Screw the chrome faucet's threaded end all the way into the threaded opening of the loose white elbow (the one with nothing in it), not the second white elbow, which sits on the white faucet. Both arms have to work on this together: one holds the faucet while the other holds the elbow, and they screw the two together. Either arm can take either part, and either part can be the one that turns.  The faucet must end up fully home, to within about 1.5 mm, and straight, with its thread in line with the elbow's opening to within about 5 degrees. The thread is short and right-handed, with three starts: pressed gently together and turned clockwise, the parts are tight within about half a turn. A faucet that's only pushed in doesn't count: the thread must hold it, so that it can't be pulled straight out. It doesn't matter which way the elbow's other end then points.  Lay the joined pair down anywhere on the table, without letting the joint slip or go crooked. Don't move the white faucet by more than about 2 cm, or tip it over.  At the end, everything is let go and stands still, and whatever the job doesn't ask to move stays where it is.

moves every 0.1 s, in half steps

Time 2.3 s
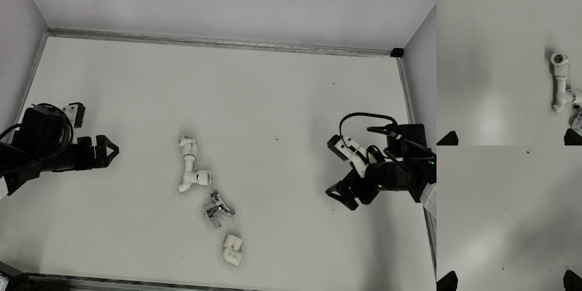C564 R573699326462588529569506572095 L436694341538582543592461493095

R482502497498502498479 L517504485502502502473
R466504496496502498479 L536508472504504506473
R433506492492506496486 L569512444507508510483
R409506492490508497500 L594508430513508511500
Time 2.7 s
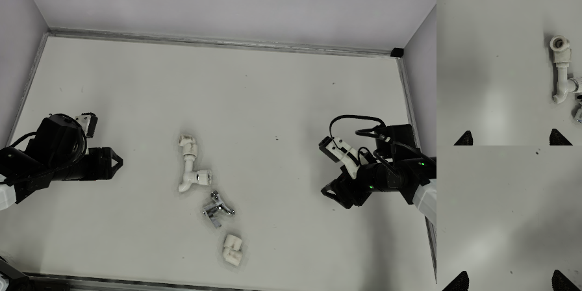C564 R567699324463589526569508572074 L443698333536585539593466488069

R395506492488512495500 L604500425519504511500
R394502499490516495500 L604496431521500509500
R394492509492520495500 L600496436521494509500
R392488511494522496500 L602500440519492509500
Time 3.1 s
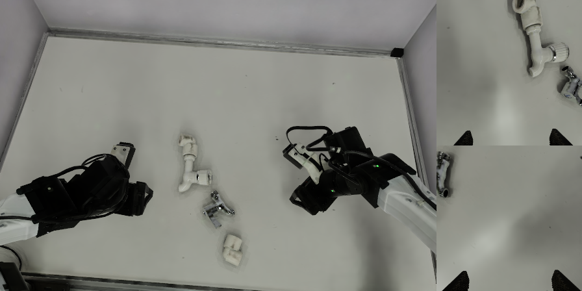C564 R549702320466592519570511571074 L461701317533585540594475475069

R390488509494522496500 L609500441521492509500
R390492505492522495500 L617488443522492507500
R390494501492520495500 L616486439522492505500
R390496499490520493500 L616490435520494507500
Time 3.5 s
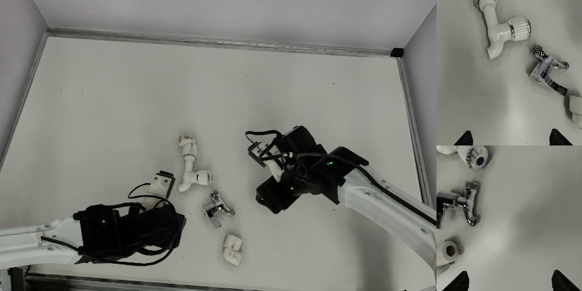C564 R531702320468594515573514567074 L480704303530585544593483469069

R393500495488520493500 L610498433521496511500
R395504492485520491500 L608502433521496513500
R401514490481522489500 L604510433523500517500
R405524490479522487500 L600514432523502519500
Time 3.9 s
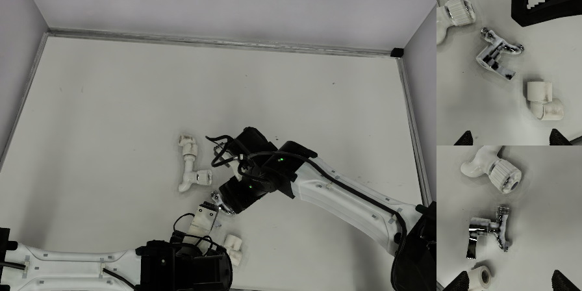C564 R512704319472595510577516562074 L500707289527583548592492463069

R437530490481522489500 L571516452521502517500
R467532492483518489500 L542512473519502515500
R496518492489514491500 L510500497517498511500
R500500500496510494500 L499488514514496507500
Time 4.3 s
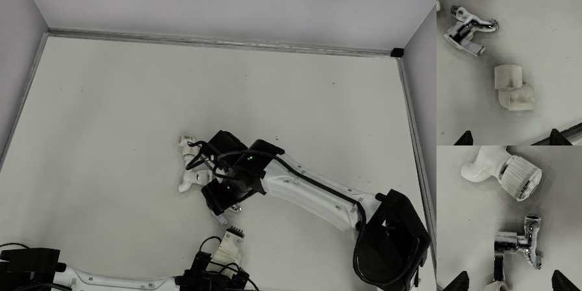C564 R506709317477597503582517554074 L508711282523583551591501458069

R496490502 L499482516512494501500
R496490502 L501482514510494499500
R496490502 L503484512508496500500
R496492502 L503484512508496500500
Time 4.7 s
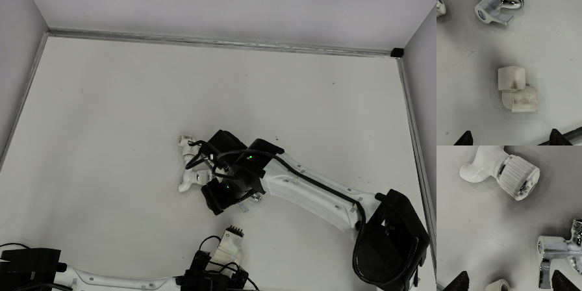C564 R506709317478597503583517553074 L507711282522582553591502459069

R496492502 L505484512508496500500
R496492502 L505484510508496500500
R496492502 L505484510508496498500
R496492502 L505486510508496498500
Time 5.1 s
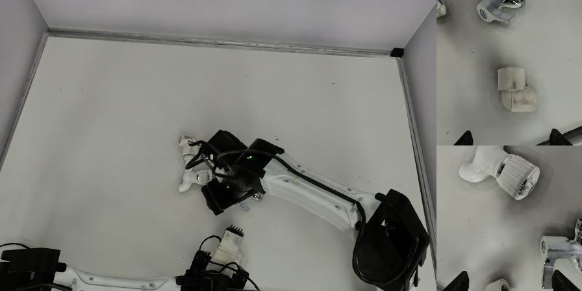C564 R506709317478597503583517552074 L507711282522582553591502459069

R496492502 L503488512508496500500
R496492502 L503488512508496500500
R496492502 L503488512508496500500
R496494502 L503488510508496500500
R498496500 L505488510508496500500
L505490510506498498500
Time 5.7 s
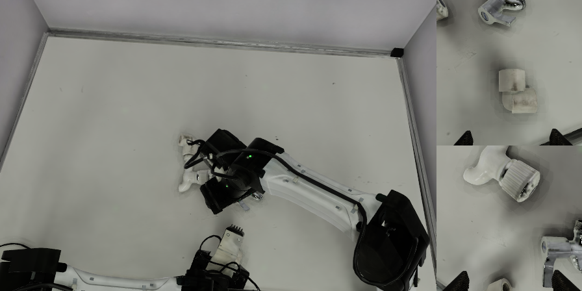C564 R506708318478597504583517553074 L507710283522582554591502459069

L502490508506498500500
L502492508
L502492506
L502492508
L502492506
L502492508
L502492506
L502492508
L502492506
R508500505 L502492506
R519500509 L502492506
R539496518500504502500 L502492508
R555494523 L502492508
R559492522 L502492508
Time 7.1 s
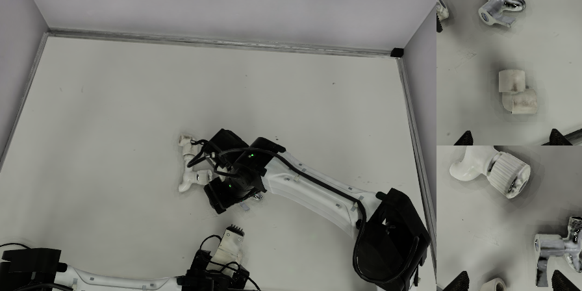C564 R510710319480598503585515551074 L507710283522581554591503460069

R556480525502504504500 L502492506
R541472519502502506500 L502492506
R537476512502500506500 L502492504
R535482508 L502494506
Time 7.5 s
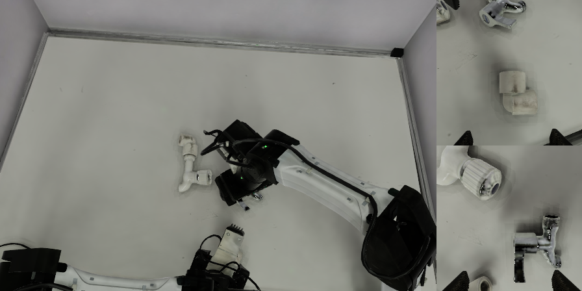C564 R515709322480598505586515549074 L507710283521581555591503460069

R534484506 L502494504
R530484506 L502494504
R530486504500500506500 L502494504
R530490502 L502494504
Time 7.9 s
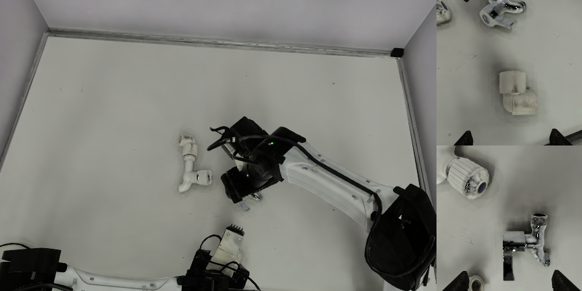C564 R518709324481598504587515548074 L507710283521581555592503460069

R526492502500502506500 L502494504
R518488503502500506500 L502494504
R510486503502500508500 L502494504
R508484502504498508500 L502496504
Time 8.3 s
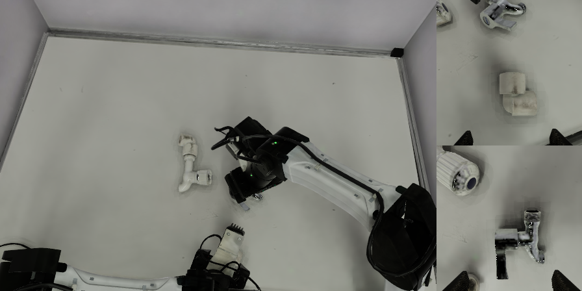C564 R520710324482598504587514547074 L508709283522580555592503460069

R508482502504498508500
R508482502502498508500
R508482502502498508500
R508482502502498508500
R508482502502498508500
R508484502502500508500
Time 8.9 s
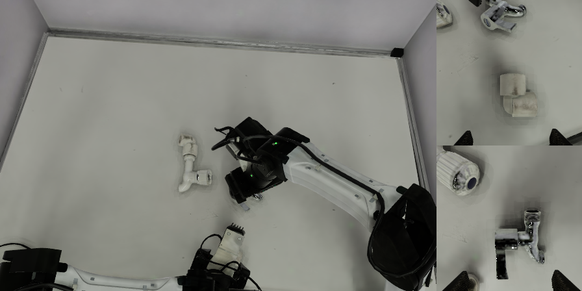C564 R520710324481598504587514547074 L508709284521580556592503460069

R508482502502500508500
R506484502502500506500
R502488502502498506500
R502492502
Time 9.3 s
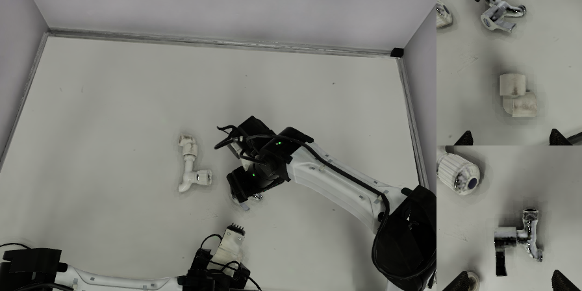C564 R521709324480598505587515547074 L508709284521580556592503460069

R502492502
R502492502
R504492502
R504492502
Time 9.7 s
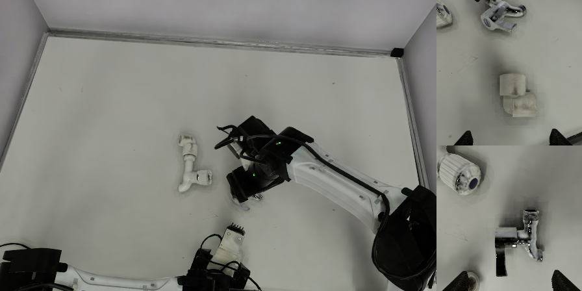C564 R521708324480598505587515547074 L508709284521580556592503460069

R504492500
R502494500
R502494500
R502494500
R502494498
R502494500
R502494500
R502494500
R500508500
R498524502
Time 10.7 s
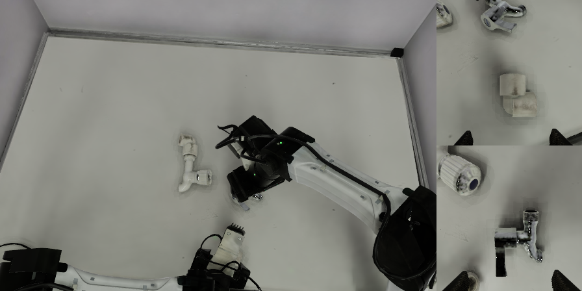C564 R521709324479598505587516548074 L508709284521580556592503460069

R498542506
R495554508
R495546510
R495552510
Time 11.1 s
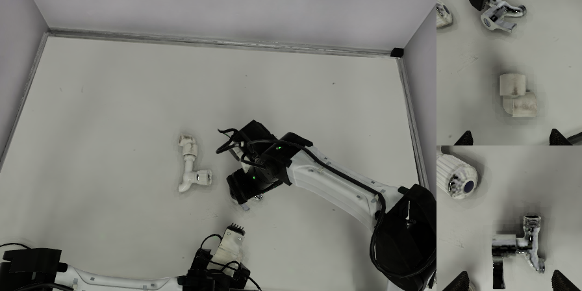C564 R520713325478597507586516548074 L508709284521580556592503460069

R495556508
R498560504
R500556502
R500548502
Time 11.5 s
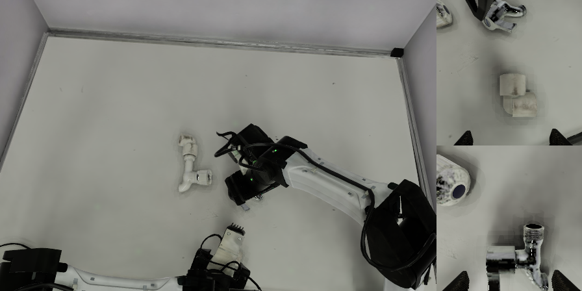C564 R519718325478597507586517548074 L508709284521580556592503460069

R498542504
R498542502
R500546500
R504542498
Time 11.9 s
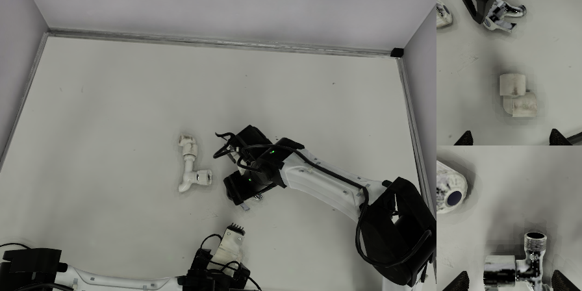C564 R518720326477597507586517548074 L508709284521580556592503460069

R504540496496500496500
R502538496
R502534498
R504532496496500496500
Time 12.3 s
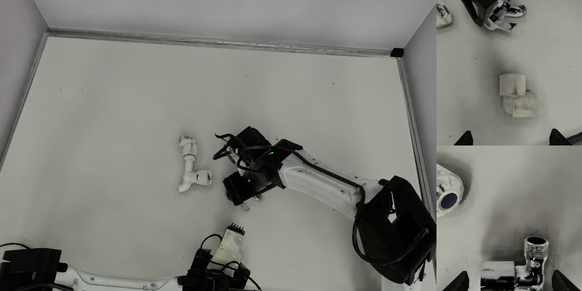C564 R518722327477597508586517548074 L508709284521580556592503460069

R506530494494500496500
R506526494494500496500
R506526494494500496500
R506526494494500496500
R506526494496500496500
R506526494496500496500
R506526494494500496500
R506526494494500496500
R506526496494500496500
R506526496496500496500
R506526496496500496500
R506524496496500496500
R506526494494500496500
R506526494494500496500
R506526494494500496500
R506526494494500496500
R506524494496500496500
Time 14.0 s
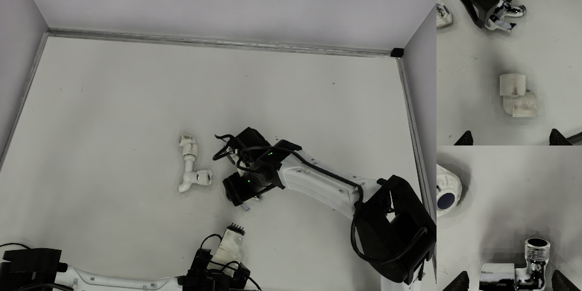C564 R518723326477597507586517548074 L508709284521580556592503460069

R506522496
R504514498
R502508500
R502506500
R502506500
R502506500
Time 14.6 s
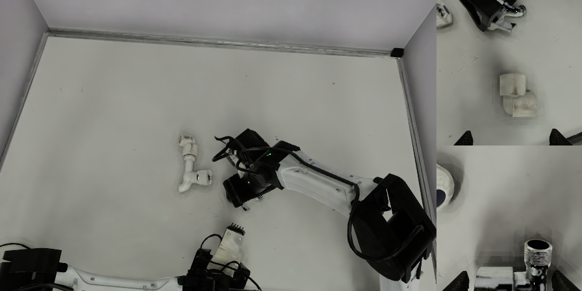C564 R519724326478597506586517548074 L508709284521580556592503460069

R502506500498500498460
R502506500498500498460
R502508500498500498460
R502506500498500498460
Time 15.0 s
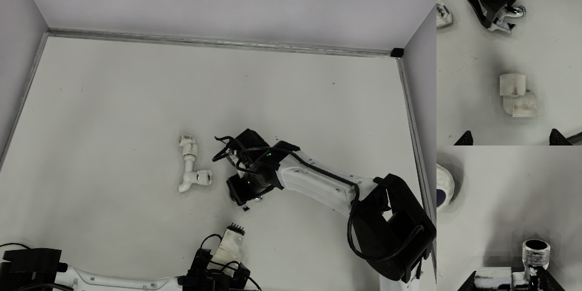C564 R518724326478597506586517548054 L508709284521580556592503460069

R504506500498500498460
R502506500498500498460
R504490498 L506496496502502504500
R504474498 L509494491504506508500
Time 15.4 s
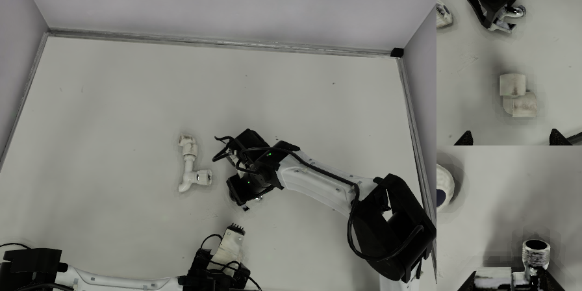C564 R519724326478597506586517548055 L508709284521580556592504460069

R504448496520486501490 L510508493504506508500
R502422494542474505490 L502524496504506508500
R498404496565462510490 L496526496504506508500
R488388505581454515490 L496520498504504506500
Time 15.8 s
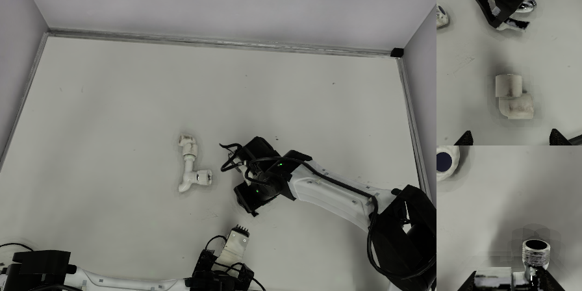C564 R523720322477596514581511558055 L509710283520580557591506460069

R471388516591450518490 L496512498
R469400522593450518490 L496510498
R471408524593452518490 L496508498
R472406528595452518490 L498508498
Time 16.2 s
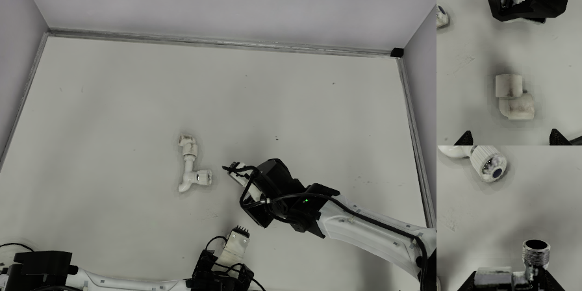C564 R523712319465586538563491577055 L509711283519580557591507460069

R466396528598452522490 L498508498
R462386528600452524490 L498508498
R459380525600452526490 L498508498
R459374523600452528490 L498508498
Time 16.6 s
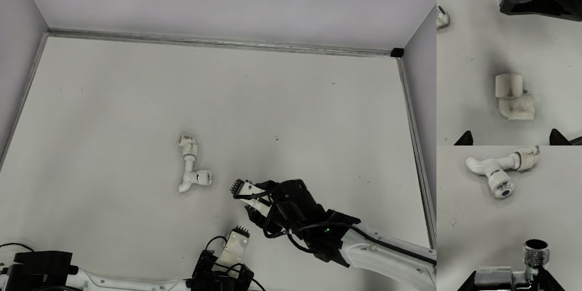C564 R524707318450567555544466583055 L509711283520580557591507459069

R459368519598452528490 L498508498
R461364512598450530490 L496508500
R460358508598448532490 L496508500
R468354506600448534490 L496504500
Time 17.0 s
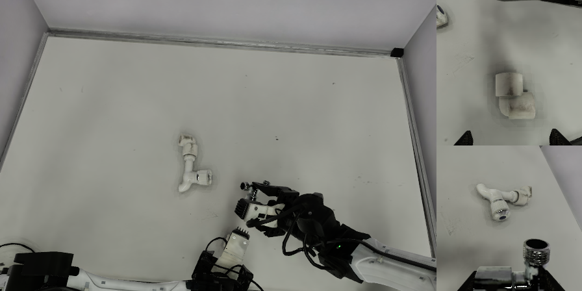C564 R522701318433545559527441576055 L509712283520579558591508459069

R470346502602448536490
R471346492602446534490
R473346482602444532490
R478344473602442530490
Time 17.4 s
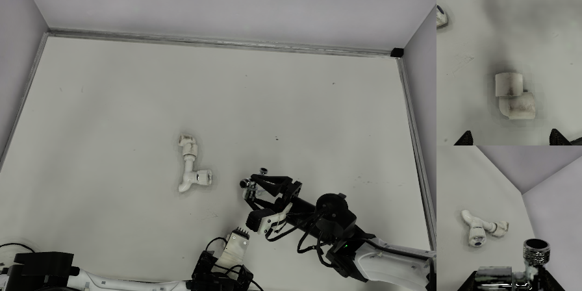C564 R520690318417517552518419556055 L509712283519579558591508458069

R482356471590452529490
R486374469576460523490
R486400473555474521490
R491420481539482518490
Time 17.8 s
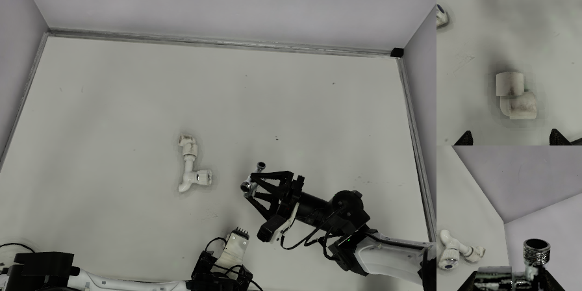C564 R518680315408500538515408536055 L509712283519579558591508458069

R493434490529492514490
R496444498523496513490
R498448502519498513490
R498448502519500513490
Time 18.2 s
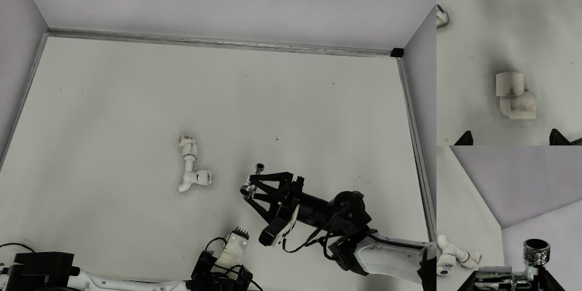C564 R518679314406498535515407534055 L509712283519579558591508458069

R498448504517500513490
R498448506517500513490
R498450504517500513490
R498450504517502513490
